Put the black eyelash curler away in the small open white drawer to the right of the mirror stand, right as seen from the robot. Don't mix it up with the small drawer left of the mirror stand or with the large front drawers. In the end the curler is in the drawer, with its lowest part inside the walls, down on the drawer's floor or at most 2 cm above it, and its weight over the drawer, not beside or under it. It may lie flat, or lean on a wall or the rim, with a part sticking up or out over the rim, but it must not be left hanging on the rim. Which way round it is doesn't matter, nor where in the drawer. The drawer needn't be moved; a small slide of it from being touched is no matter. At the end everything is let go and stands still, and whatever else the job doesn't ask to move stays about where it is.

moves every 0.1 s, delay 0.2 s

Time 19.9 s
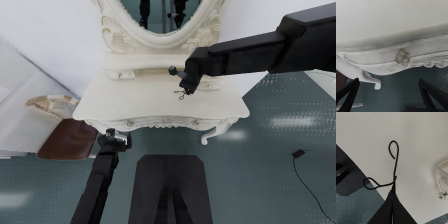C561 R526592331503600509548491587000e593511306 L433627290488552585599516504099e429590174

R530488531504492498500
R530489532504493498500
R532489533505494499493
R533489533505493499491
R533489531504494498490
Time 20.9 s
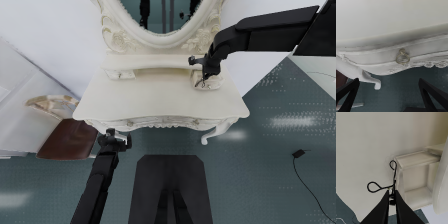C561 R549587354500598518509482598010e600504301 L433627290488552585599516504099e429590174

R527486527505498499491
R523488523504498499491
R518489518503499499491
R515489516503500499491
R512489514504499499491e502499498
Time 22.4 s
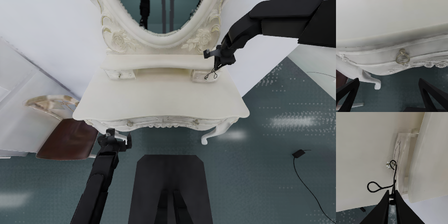C561 R565584367500598522494478597010e600502301 L433627290488552585599516504099e429590174

R501493506
R501495504
R500496502
R500497502
R500497501
R500498501
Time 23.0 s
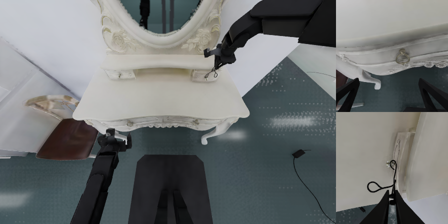C561 R565583368500597523494477597010e600502301 L433627290488552585599516504099e429590174

R500498501
R500498501
R500498501
R500498501
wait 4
R506500488501502503490
R512501476501505506490
R514508464499506512490
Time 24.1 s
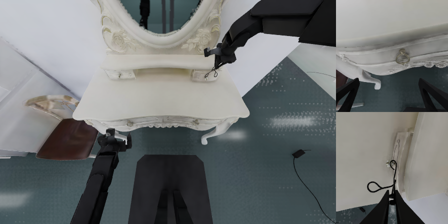C561 R565582369499597526497474596010e604503298 L433627290488552585599516504099e429590174

R509516461499506514490
R503523462499507516490
R501532459497507517490
R502532459497507517490
R503528462498508517490
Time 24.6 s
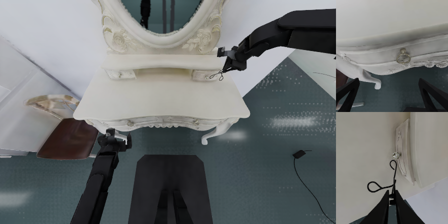C561 R574586358482593534521470593010e620507285 L433627290488552585599516504099e429590174

R503527463498508517490
R502528463498508517490e523523469
R503527464498508517490e520522469
R502526465498509517490
R503524467498509516490
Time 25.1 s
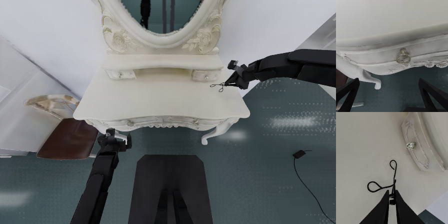C561 R579596346462582542545476586010e632516270 L433627290488552585599516504099e429590174

R500522468498507515490
R499518474498505511490
R497515478498504510490
R495512481498504510490
R497514480497504509490
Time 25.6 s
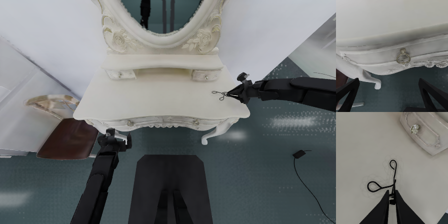C561 R583603338452571551562486578010e637522261 L433627290488552585599516504099e429590174

R497511483497503507490
R496510484497502506490
R495509485498502507490
R497511484498503507490
R498511484497503507490
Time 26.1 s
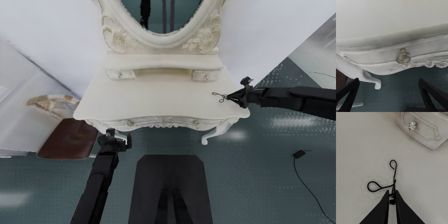C561 R583606335448565555568492573010e638523259 L433627290488552585599516504099e429590174

R498511484497503507490
R498510487498502505490
R498509488497501502490
R497506490497500501490
R497505490497500501490
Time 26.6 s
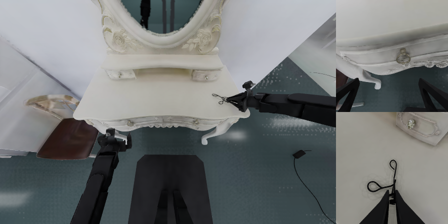C561 R584608333446560558571497570010e638525258 L433627290488552585599516504099e429590174

R497505491497500501490
R496505491497500502490
R496504491
R497503493
R497503495
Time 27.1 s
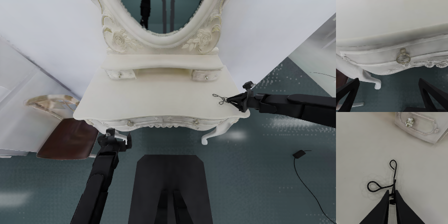C561 R584609332446561558572498570010e638525257 L433627290488552585599516504099e429590174

R498502497
R498502498
R499502498
R499502498
R499502498
R499502499
R499502499
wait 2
R501501499500500500530
R501501499500500500530
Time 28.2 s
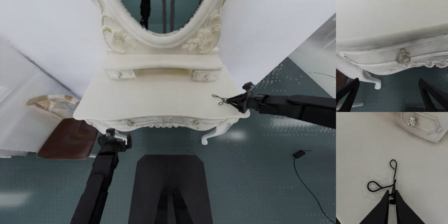C561 R583609331445561558572499570010e638525257 L433627290488552585599516504099e429590174

R500499501501500500524
R500494505502500500505
R500494505
R500496504
R501497503
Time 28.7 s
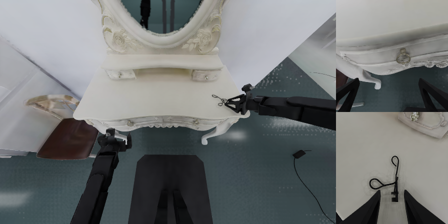C561 R583611330445562556572500570039e639525256 L433627290488552585599516504099e429590174

R502486501
R503474500
R500465504502502501500
R496464510502504501500
R486474516501509501500
R481482522502514501500
R472490522501514501500
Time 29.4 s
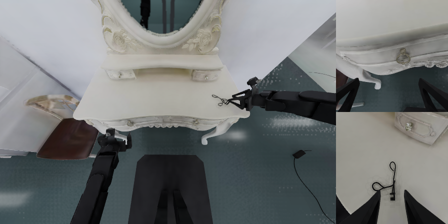C561 R585600333452563561578499562039e639522255 L433627290488552585599516504099e429590174

R464493523500513502500
R464494523500512503500
R468494524500513503500
R471495525500514502500e481523529
R470497523500513502500e479525530
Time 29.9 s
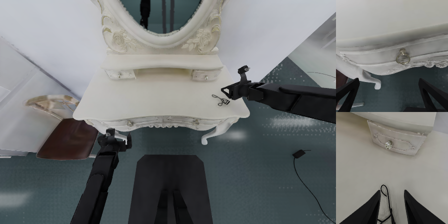C561 R576597347474563573594498534039e634527265 L433627290488552585599516504099e429590174

R476499513500506502500
R481499511499505502500
R491498514499510500500
R484497516500508501500
R485498514500505501500
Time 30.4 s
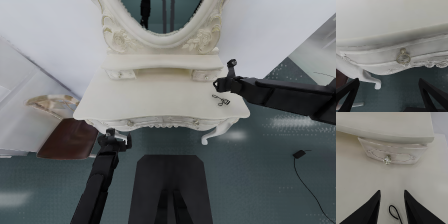C561 R568597355489564576599498516039e627534276 L433627290488552585599516504099e429590174

R496499513500506501500
R499499511500507500500
R498499511500506500500
R493499510500503501500
R497499510500505501500
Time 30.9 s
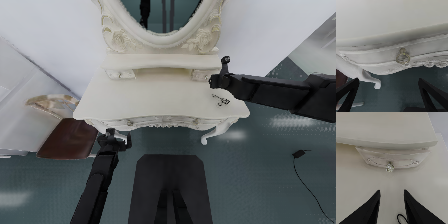C561 R562597359495564577600499507039e620538283 L433627290488552585599516504099e429590174

R500499510500506500500
R497499508500503500500
R498499505
R503500504
R504500504
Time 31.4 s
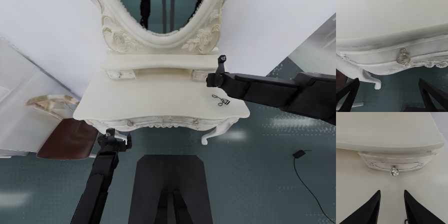C561 R560597361498564577600499503039e617539286 L433627290488552585599516504099e429590174

R503500504
R503500503
R501499502
hold
hold
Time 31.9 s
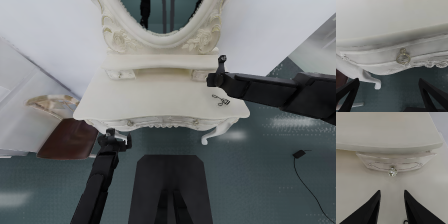C561 R561597361499564576600499502039e617540286 L433627290488552585599516504099e429590174

hold
R500506510
R500512519
R502510514
R504510512
R503510513500501501500
R503511514
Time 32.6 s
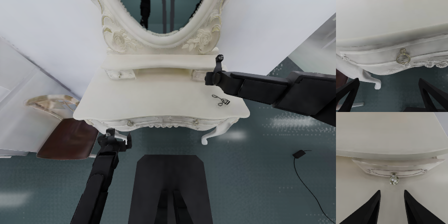C561 R561600368499564577600499503039e614541289 L433627290488552585599516504099e429590174

R502509509
R502510505
R502510504
R501509505
R501509504
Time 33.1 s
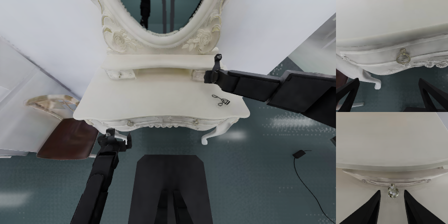C561 R561602373499564577600500501039e612542290 L433627290488552585599516504099e429590174

R501509504
R501509504
R501508503
R501506500
R501505498
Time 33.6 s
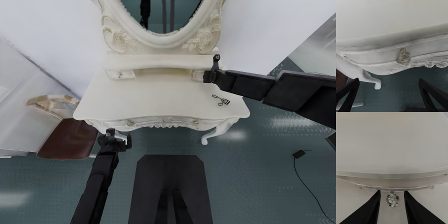C561 R561604376499564577600500501039e610543291 L433627290488552585599516504099e429590174

R501504498
R501504498
R501504498
R500503498
R501502499
R500500499
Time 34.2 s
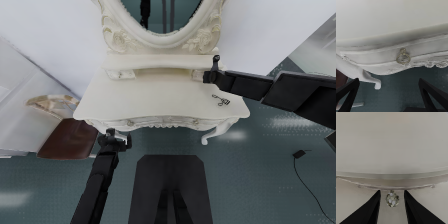C561 R562605376499564577600500501039e610543292 L433627290488552585599516504099e429590174

hold
R500500499500500500474
R500500499500500500474
R500500500501500500487
R499500500500500500493
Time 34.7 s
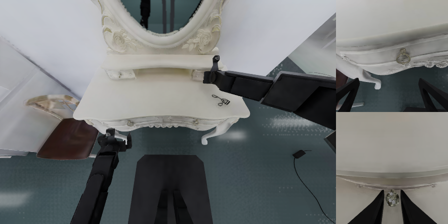C561 R562606376499564577600500501022e610543291 L433627290488552585599516504099e429590174

R500500499500500500493
R500499500500500500493
R500500490
R500499480
R499500471
R499500470
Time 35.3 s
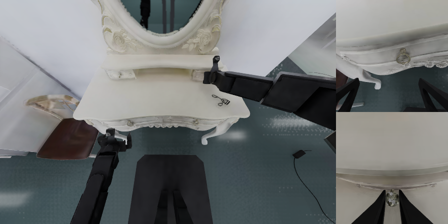C561 R562606372500564577600500500022e611544290 L433627290488552585599516504099e429590174

R499500481
R499500483
R499500482
R499501481
R499500487
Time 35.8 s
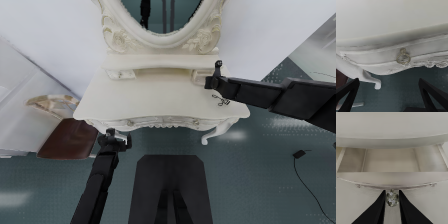C561 R562606364500564577600500500022e615545287 L433627290488552585599516504099e429590174

R499501489
R499500489
R499500488
R499501489e505506493
R499501489e504506493
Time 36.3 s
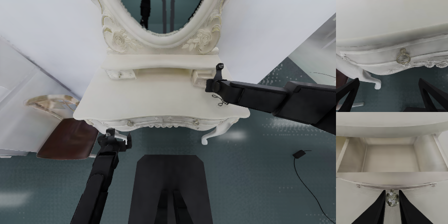C561 R562606359500564577600501500022e617545284 L433627290488552585599516504099e429590174

R499501489
R499500491
R499500494
R499500496
R499500497
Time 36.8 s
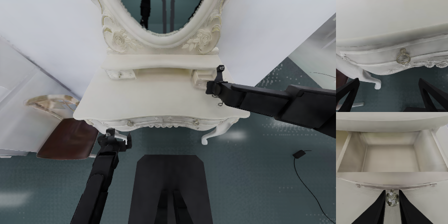C561 R562606356500564577600500500022e618547282 L433627290488552585599516504099e429590174

R499500497
R499500497
R499500498
hold
hold
hold
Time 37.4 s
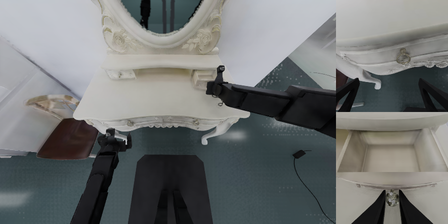C561 R562606356499564577600500501022e618547282 L433627290488552585599516504099e429590174

R499500500501500500519
R500500500501500500519
R500500500500500500512
R501499502
R501498503
R501498503
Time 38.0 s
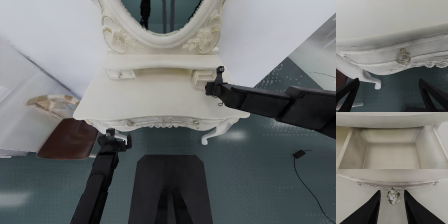C561 R561606355499564577600501501039e619546281 L433627290488552585599516504099e429590174

R502490492
R502483481
R502480476499497500500
R503483478497495500500
R507486484493492497500
R508490488489489495500
R512490492489489493500
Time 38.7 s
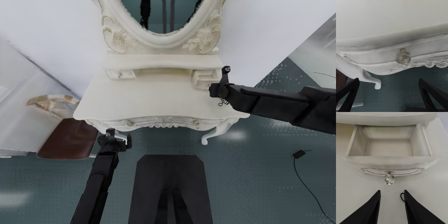C561 R564601345496570571600499506039e624540278 L433627290488552585599516504099e429590174

R515492492489489493500
R516494491488489494500
R520495493488491493500
R522495496489492493500
R523495497489492493500e507485491
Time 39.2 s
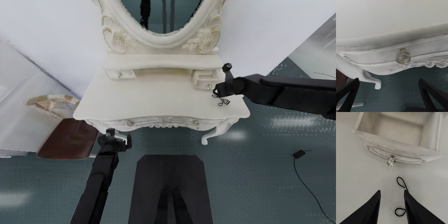C561 R567598338489586551595494531039e629526275 L433627290488552585599516504099e429590174

R524496497488492493500e506487491
R523495498489492494500
R522492500490492494500
R523495497488492493500
R518499500493498496500
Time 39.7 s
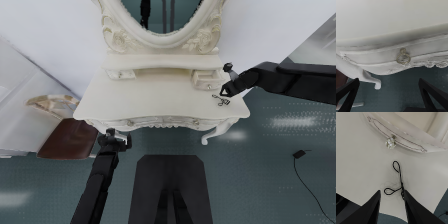C561 R574596333490596528585493552039e631519272 L433627290488552585599516504099e429590174

R515498502494499497500
R514498495491495496500
R514496500493496496500
R510497502496499498500
R509499501496499498500
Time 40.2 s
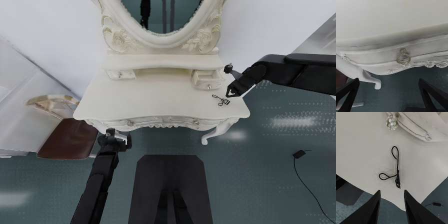C561 R580595330496599512578496563039e631516272 L433627290488552585599516504099e429590174

R509499498494497498500
R509498500494497498500
R509498501495497497500
R506498501496498498500
R503498502
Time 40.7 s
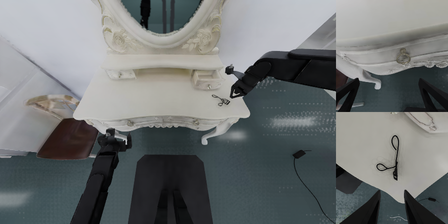C561 R583594328499600503573499568039e631514272 L433627290488552585599516504099e429590174

R502499503
R501499503
R501499503
R500499502
R501499502
hold
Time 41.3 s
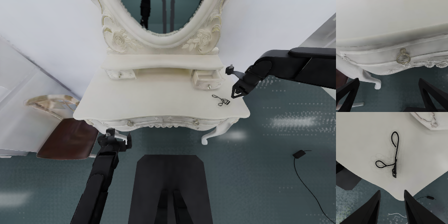C561 R584594328500600501573500569039e631514273 L433627290488552585599516504099e429590174

hold
hold
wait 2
R501512501
R502524502499500499500
R503532501
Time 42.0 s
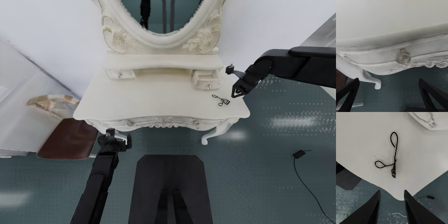C561 R584594329499600502573500568039e630515274 L433627290488552585599516504099e429590174

R504535497
R505525496
R505519498
R502518499
R502518497
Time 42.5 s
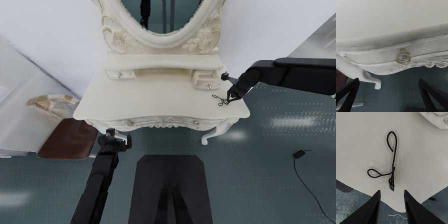C561 R585605331500600501573499568039e628518277 L433627290488552585599516504099e429590174

R502513496
R503511498
R502511498
R501513497
R501513497
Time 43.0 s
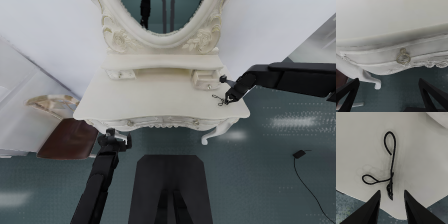C561 R585610331500600501573499568039e627520278 L433627290488552585599516504099e429590174

R502512497
R502510496
R502508497
R501506497
R501505497
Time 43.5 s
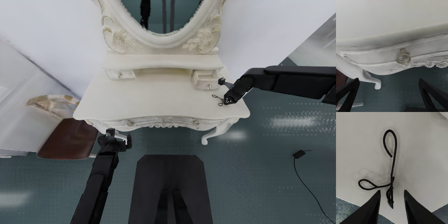C561 R585613331500600501573500568039e626522279 L433627290488552585599516504099e429590174

R502505497
R501505497
R502505497
R501503497
hold
hold
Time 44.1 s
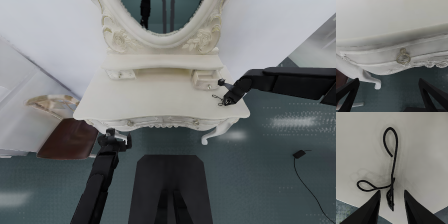C561 R585614330500600500573499568039e626522279 L433627290488552585599516504099e429590174

hold
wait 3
R500500500500501500461
R499499500500501500460
R499499500500500501476
R499499500500500501494
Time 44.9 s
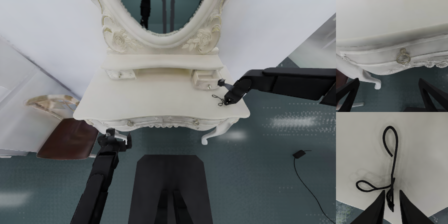C561 R585614330501600500573499568007e626522279 L433627290488552585599516504099e429590174

hold
hold
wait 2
R500488500500498500497
R500478500501495499497
R499465501504490500497
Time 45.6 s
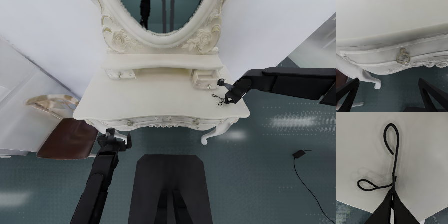C561 R585614329501600499573500569003e627521278 L433627290488552585599516504099e429590174

R498454504506485499497
R497453507506485499493
R493454509506485499491
R491456515507485499491
R489457518507485499491e499487499
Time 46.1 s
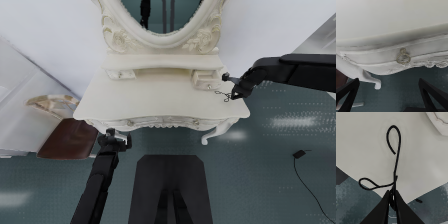C561 R585597329503600503555496583010e629514275 L433627290488552585599516504099e429590174

R490466518506488499490
R488473519505491500490
R494483514504495499490
R498490511503499500490
R502494506
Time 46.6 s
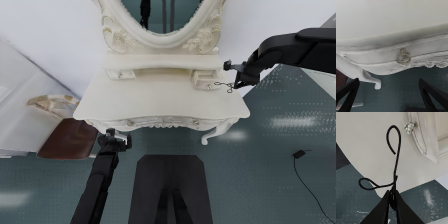C561 R580584335502600510538490592010e629510275 L433627290488552585599516504099e429590174

R502495506
R501495506
R501495505
R501495505
R500496503
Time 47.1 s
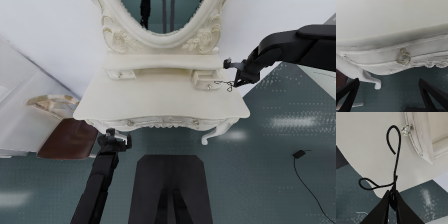C561 R581584335502599510538490592010e628509276 L433627290488552585599516504099e429590174

R500498502
hold
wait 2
R495499511502496499490
R492500520503493499490
R487499530503491499490
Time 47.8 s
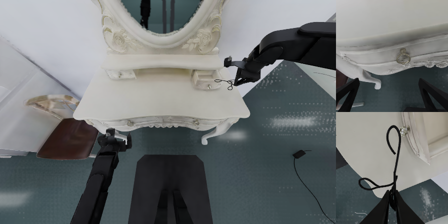C561 R581583337503599512535488593010e626509278 L433627290488552585599516504099e429590174

R488499534503489498490
R491499528502493499490
R492499528502494499490
R492499532503490499490
R492499529503493499490
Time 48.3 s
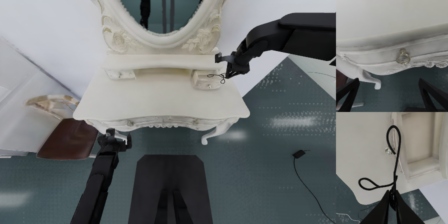C561 R574583351502598517516483597010e618509288 L433627290488552585599516504099e429590174

R492498525503495499490
R494499521502494499490
R495499520501496499490
R495499517501496500490
R498499512501497500490e493505506
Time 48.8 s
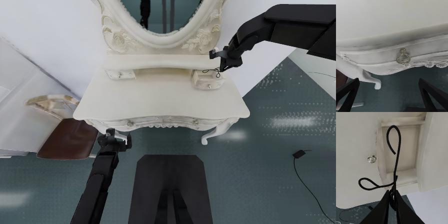C561 R569583364501598522501478598010e609509295 L433627290488552585599516504099e429590174

R500500509501499500490e495505504
R498503507501499500490
R497506505500498499490
R496505504499497500490
R498505505
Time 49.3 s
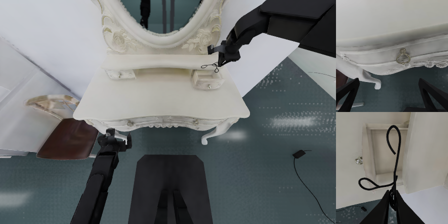C561 R568580369501597526497474597010e606509298 L433627290488552585599516504099e429590174

R499504506500499500490
R499504503
R500504499
R500504497
R500504497
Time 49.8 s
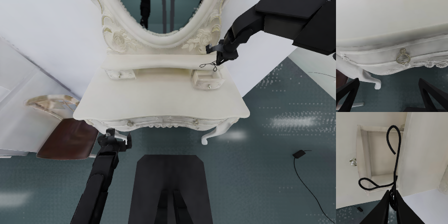C561 R567580372500596526494474596010e603509300 L433627290488552585599516504099e429590174

R499504497
R499504497
R500504497
R500504498
R500503498
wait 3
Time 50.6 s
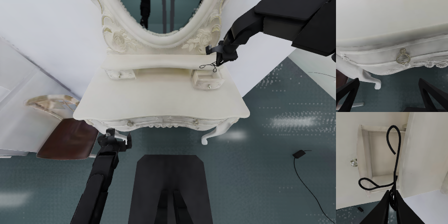C561 R567581371500597526494474597010e603510300 L433627290488552585599516504099e429590174

R506509503499500498490
R512519507499500496490
R517527509500502493490
R514530507499503493490
R510530503499502492490
R506529501500502492490
